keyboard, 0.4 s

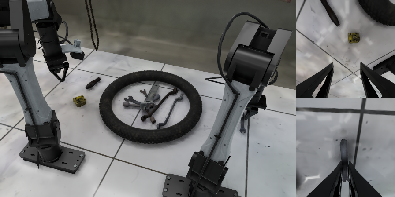R 347 614 603, 0 100 2, 96 0 -28, 16. L -329 505 717, 0 100 -1, 48 0 -88, 64. Camera 641, 0 66 75, 100 0 0

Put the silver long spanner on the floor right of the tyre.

R> f1 x16
